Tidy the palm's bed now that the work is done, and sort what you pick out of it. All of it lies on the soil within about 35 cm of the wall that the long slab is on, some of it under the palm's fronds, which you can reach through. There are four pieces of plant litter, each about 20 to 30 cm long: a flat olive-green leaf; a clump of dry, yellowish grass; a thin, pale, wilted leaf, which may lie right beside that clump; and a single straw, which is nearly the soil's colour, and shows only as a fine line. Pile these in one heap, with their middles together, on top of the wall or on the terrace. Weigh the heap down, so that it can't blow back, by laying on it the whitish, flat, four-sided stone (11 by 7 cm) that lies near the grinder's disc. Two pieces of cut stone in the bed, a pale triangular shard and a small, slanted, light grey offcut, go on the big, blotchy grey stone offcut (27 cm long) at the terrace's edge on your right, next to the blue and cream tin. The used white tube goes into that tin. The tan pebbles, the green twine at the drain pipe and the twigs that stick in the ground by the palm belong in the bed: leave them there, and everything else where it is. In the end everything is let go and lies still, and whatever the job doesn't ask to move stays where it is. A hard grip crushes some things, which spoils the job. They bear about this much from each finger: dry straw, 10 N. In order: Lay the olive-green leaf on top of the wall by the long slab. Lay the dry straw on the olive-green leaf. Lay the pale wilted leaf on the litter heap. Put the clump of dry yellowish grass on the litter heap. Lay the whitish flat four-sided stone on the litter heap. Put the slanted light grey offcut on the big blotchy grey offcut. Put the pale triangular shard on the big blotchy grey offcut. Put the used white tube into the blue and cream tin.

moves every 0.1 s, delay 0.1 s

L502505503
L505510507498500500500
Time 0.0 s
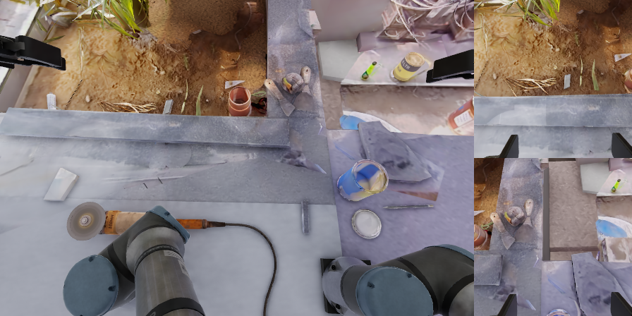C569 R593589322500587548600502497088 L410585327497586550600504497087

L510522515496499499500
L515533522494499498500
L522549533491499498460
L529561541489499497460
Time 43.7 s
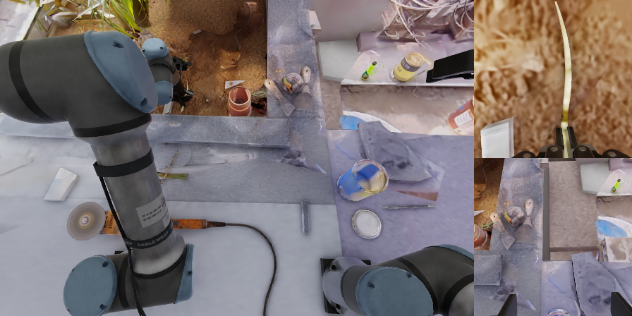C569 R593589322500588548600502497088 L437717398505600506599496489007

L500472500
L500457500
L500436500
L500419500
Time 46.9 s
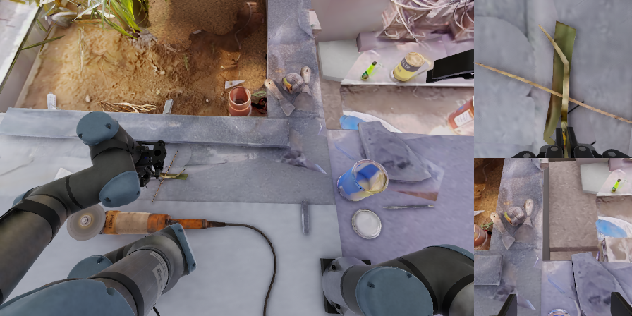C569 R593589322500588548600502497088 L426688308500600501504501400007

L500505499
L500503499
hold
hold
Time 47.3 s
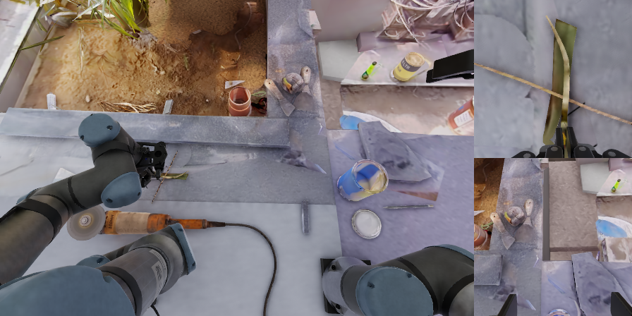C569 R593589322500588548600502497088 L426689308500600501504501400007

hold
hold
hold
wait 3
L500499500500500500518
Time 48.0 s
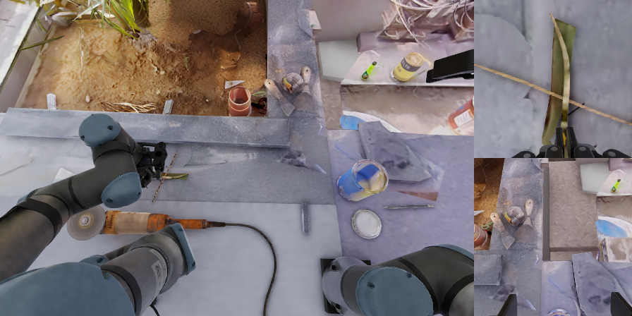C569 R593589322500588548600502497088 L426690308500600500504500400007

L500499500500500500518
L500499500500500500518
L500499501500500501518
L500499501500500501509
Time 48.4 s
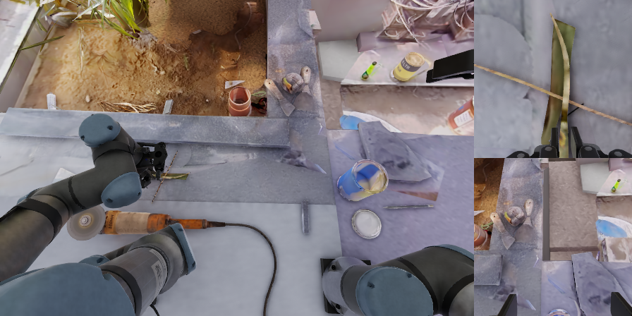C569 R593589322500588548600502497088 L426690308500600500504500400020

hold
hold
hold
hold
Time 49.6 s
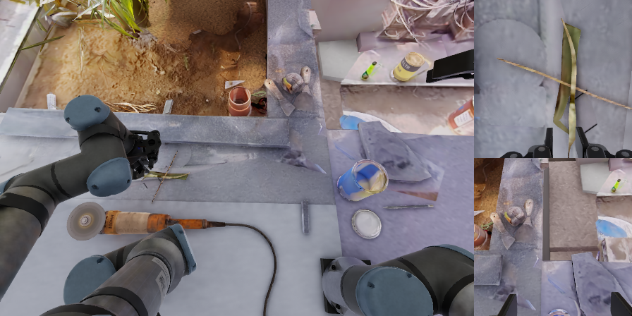C569 R593589322500588548600502497088 L423677313500600500503500400031

L452479588496506497528
L448490595496506497513
L446496599495506497500
L445500601495506496500
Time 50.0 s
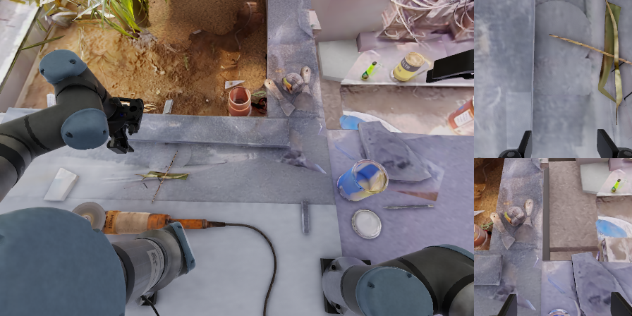C569 R593589322500588548600502497088 L413670333502600497499497400065

L445501602495506496500
L445502602496506496500
L445502602496506496500
L445502602496506497500
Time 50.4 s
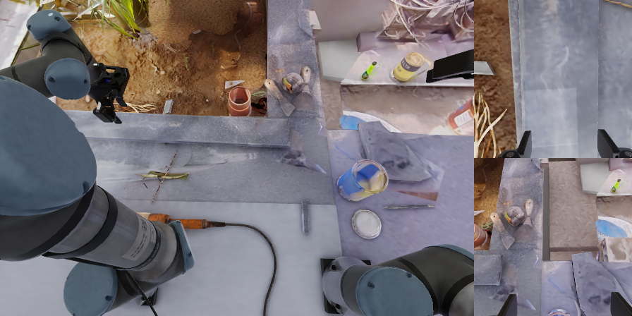C569 R593589322500588548600502497088 L399670357504600493494493400065

L445506601495506497500
L445511600495507497500
L452527588495506497500
L458542575496506497500
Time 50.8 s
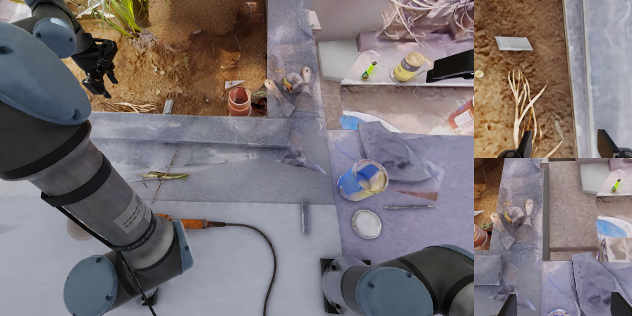C569 R593589322500588548600502497088 L386671382506599489489490401065

L470559552497504497500
L481571534498502498500
L490573516
L497571505
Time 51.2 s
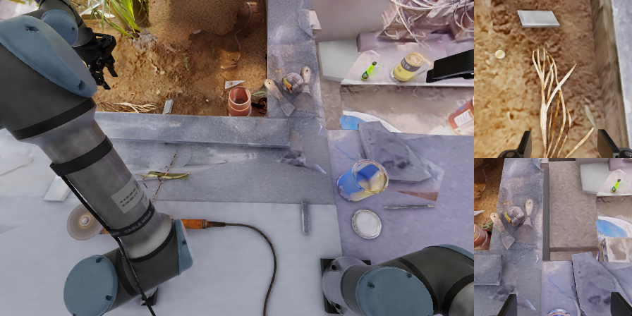C569 R593589322500588548600502497088 L378683397508599486485487402065

L500559499
L502549495
L502536495
L502526495
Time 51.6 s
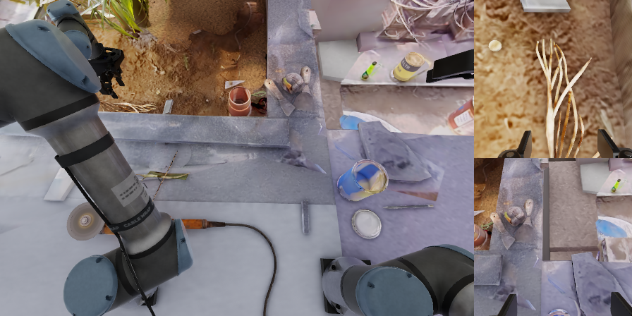C569 R593589322500588548600502497088 L377696398508599486485487402065

L501517496
L501510497
L500506497
L500504498
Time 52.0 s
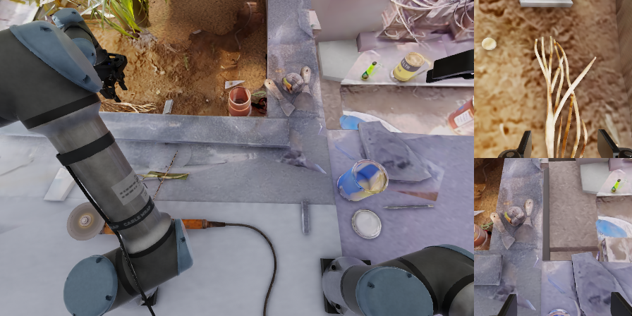C569 R593589322500588548600502497088 L378702397508599486485487402065

L500503498
L500502498
L500502498
hold
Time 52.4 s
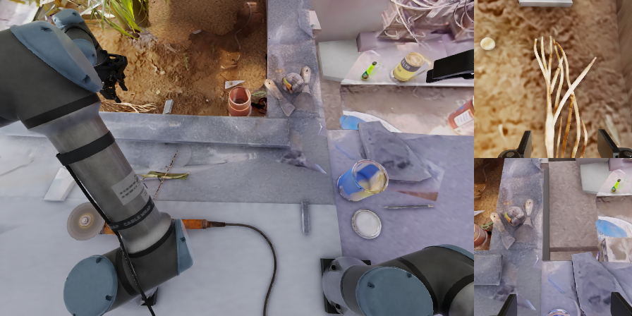C569 R593589322500588548600502497088 L378703397508599486485487402065

hold
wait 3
L501505500501501503500
L501510499501501505500
L502523496501501510500
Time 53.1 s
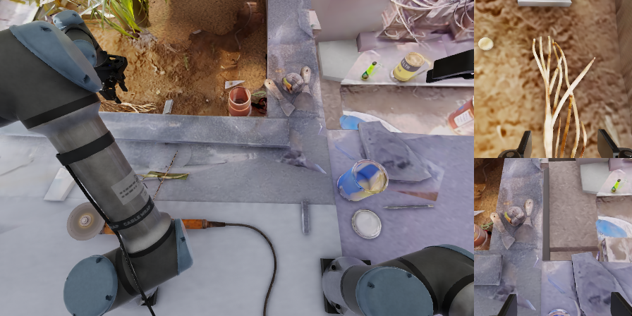C569 R593589322500588548600502497088 L378703397508599486484487402065

L503533495501502515500
L502537494501501513500
L502537494501501510500
L501531495501500506500
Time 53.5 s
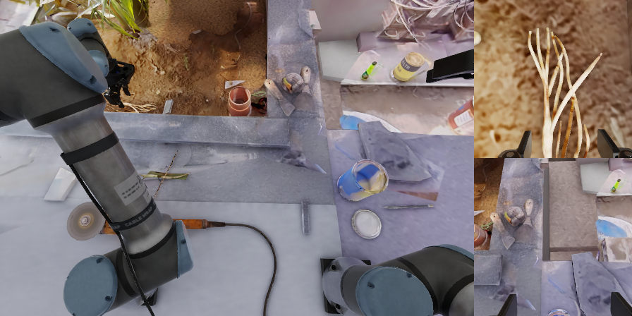C569 R593589322500588548600502497088 L378710396499599486484486402065

L500525496500500503500
L500519497
L500515498
L500510499
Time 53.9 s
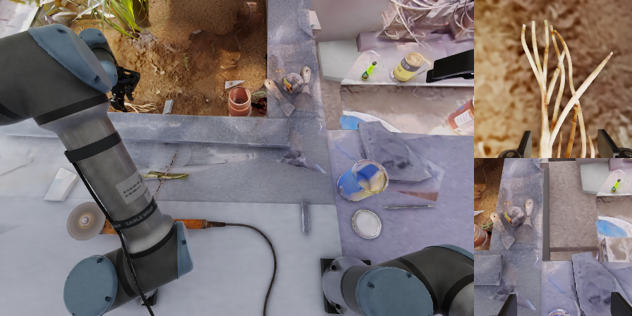C569 R593589322500588548600502497088 L378717394495599487485486402065

L500506500
L500503500
hold
hold
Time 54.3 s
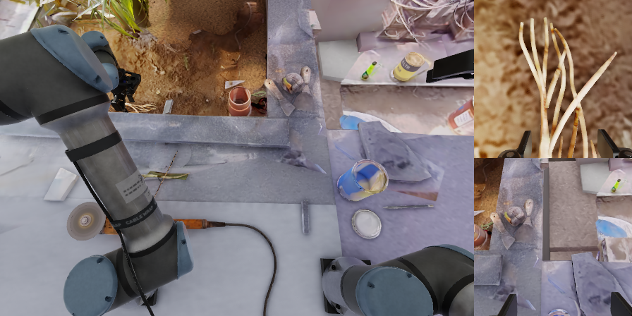C569 R593589322500588548600502497088 L378719394495599487485486402065

hold
hold
L500500500500500500460
L500499500500500500460
L500499500500500500460
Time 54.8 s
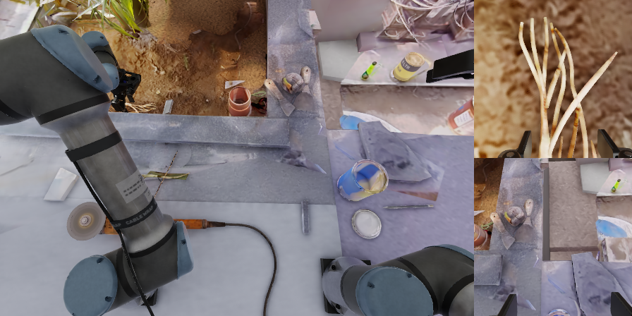C569 R593589322500588548600502497088 L378719394495599486485486402065

hold
L500499500500500500460
L500499500500500500462
L500499500500500500474
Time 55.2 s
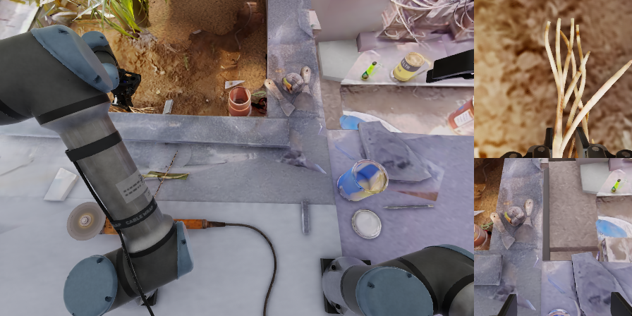C569 R593589322500588548600502497088 L378719394495599486485486402025

L500499500500500500474
L500499500501500500484
L500499501501500500488
L500492501501500500488
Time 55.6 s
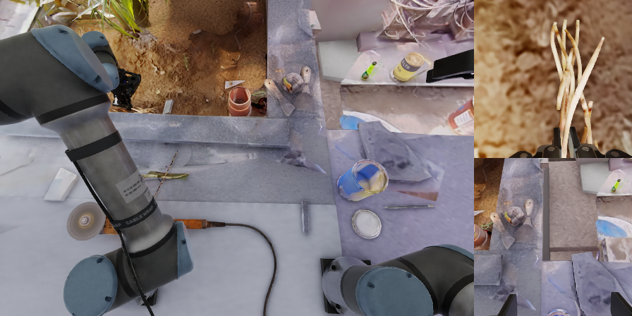C569 R593589322500588548600502497088 L378719394495599486485486402011

L500485501500500500488
L500468500
L500454500
L500431501
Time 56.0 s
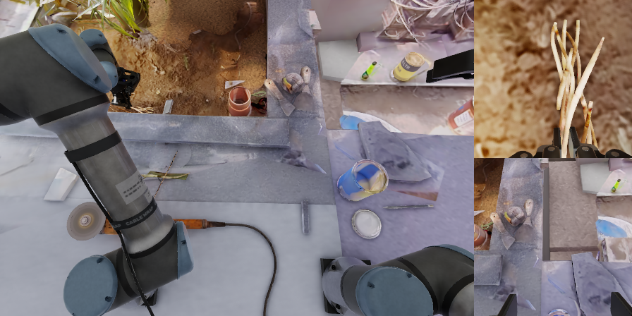C569 R593589322500588548600502497088 L378717394495599487485486402011

L500413501
L500398499
L501387498
L510386487
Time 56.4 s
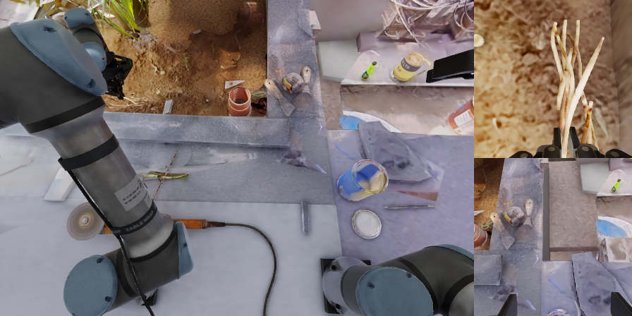C569 R593589322500588548600502497088 L378696394495599486485486402011

L518387475
L535407454502500500490
L548426437504500499490
L560452421504499498490
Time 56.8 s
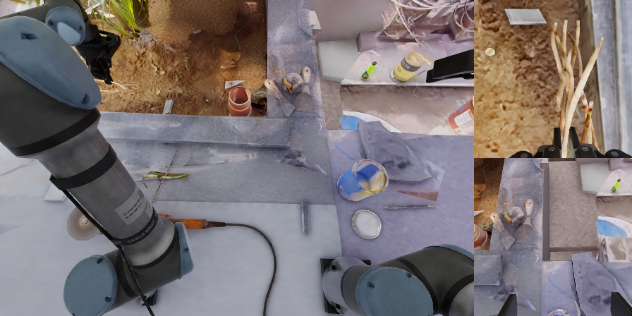C569 R593589322500588548600502497088 L381672391495599487485486402011

L568472412505499498490
L572486407505499498490
L574495404505499498490
L574499402504499498490
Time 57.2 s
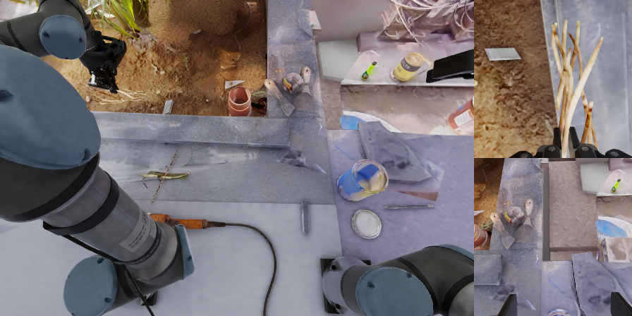C569 R593589322500588548600502497088 L398660369496600491485490402011

L574501402504499498490
L574502401504499498490
L574502402504499498490
L574506402504500498490
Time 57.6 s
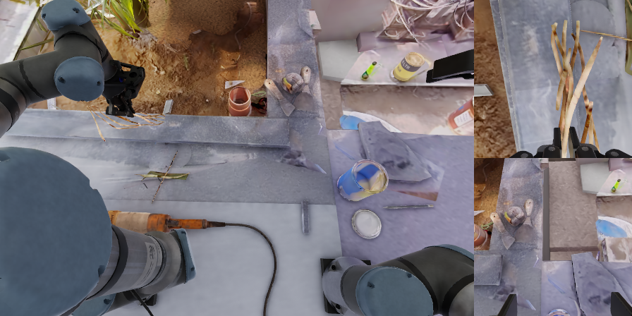C569 R593589322500588548600502497088 L416660346498600495486494401011

L574510403504500498490
L565526414504500498490
L557541425504499499490
L540556447
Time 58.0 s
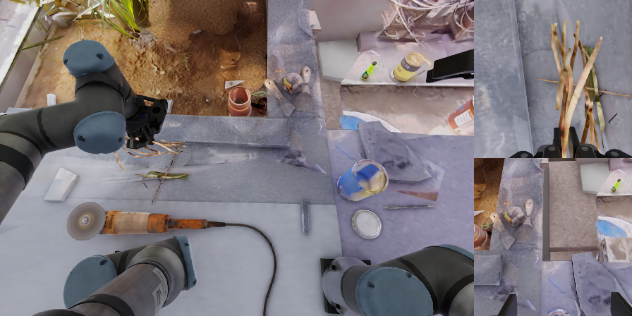C569 R593589322500588548600502497088 L434662323499600498486498401011

L526566465
L514563480
L507558489
L503545494
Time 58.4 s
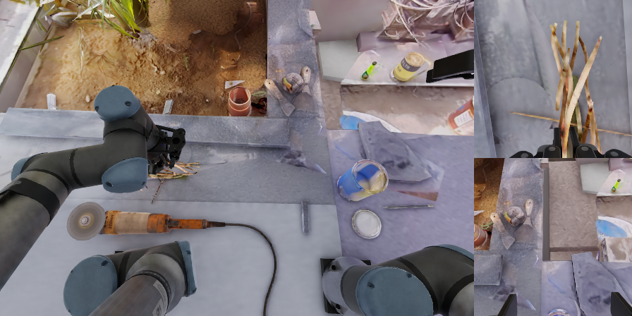C569 R593589322500588548600502497088 L441676313500600500487500401010

L502535497
L501526498
L501520499
L501513499
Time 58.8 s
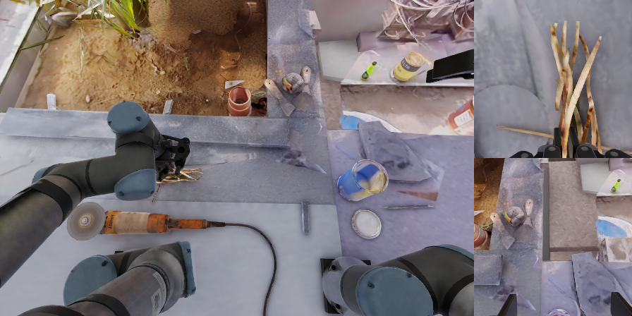C569 R593589322500588548600502497088 L442685312500600501487501401010

L500509499
L500505499
L500503500
hold
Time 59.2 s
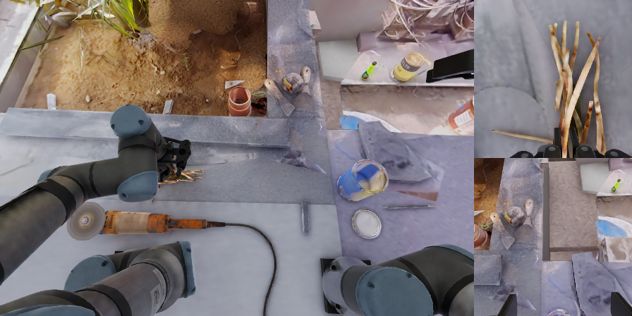C569 R593589322500588548600502497088 L442688312500600501487501401010

hold
hold
hold
hold
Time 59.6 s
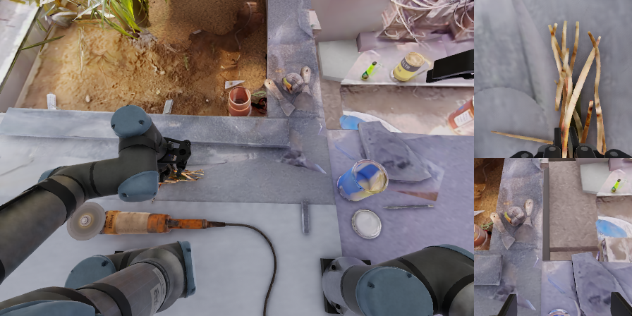C569 R593589322500588548600502497088 L442688312500600500487500401010

hold
hold
hold
L500499500500501500515
L500499500500501500515
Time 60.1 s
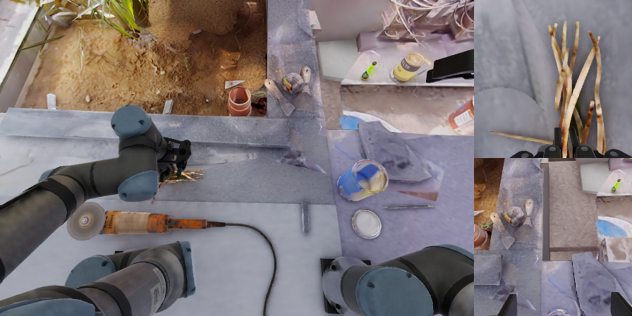C569 R593589322500588548600502497088 L442688312500600500487500401010

L500499500500501500515
L500500500500500500515
L500500500500500500509
hold
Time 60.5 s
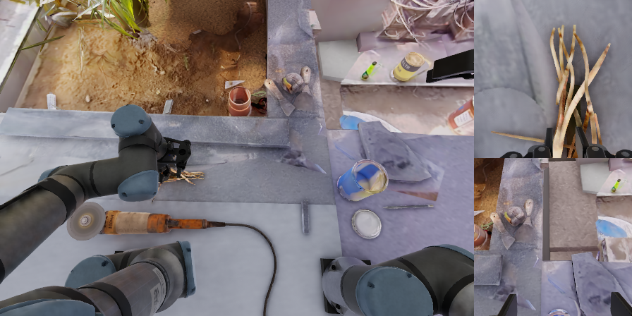C569 R593589322500588548600502497088 L442688312500600500486500401025

hold
hold
hold
hold
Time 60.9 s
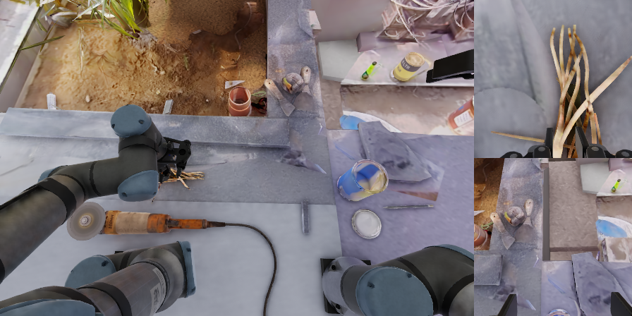C569 R593589322500588548600502497088 L442688312500600500486500401025

L500493500
L500486500
L496469499
L492455499
L472449496500489500540
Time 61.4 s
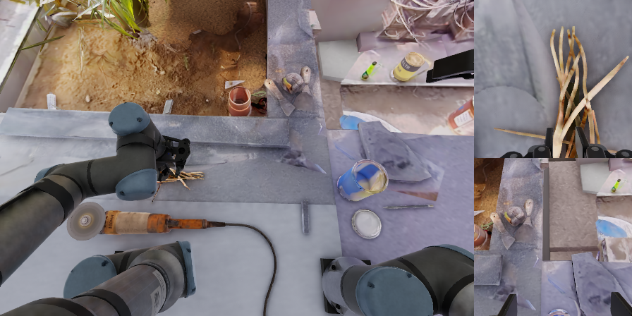C569 R593589322500588548600502497088 L442685312500600500487500401025

L454448493500478500540
L429460490500466500540
L409472487500457500540
L395484485500451500540
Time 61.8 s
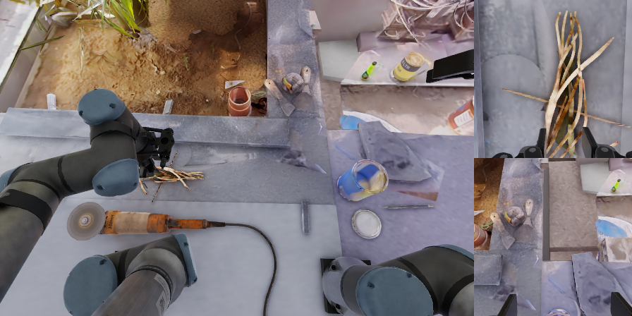C569 R593589322500588548600502497088 L432673311500600500502500400045

L386491483500448500529
L382496482500446500517
L380498482500445500517
L379499481500446500507
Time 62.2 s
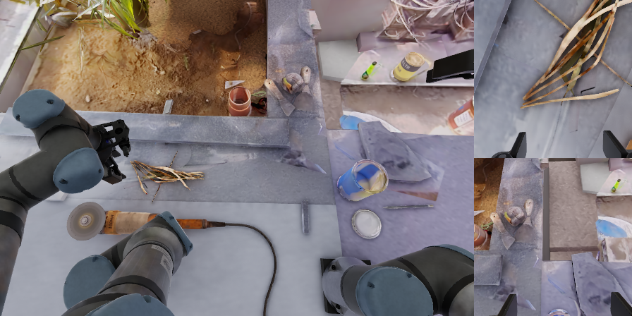C569 R593589322500588548600502497088 L405670308500600500543500410077

L378500481500446500500
L381503482500449500500
L384505482500452500500
L403510485500457500500
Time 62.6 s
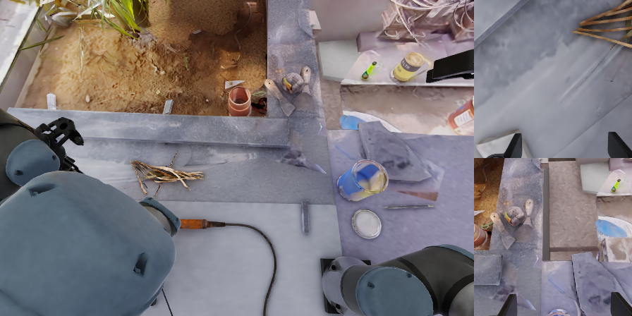C569 R593589322500588548600502497088 L376670303500600500578500438082

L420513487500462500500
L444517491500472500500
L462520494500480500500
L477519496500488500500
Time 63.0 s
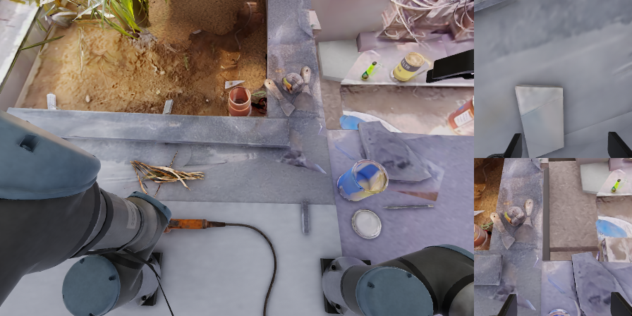C569 R593589322500588548600502497088 L356673300500600500594500466082

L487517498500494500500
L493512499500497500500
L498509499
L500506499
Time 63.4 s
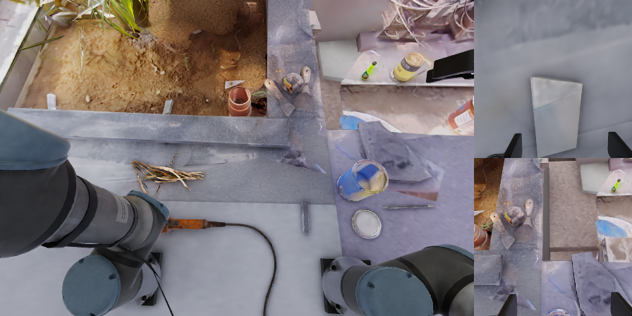C569 R593589322500588548600502497088 L351677300500600500596500473082

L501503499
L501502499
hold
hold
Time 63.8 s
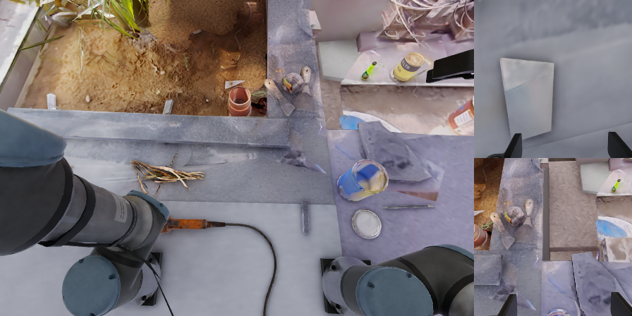C569 R593589322500588548600502497088 L351678300500600500596500473082

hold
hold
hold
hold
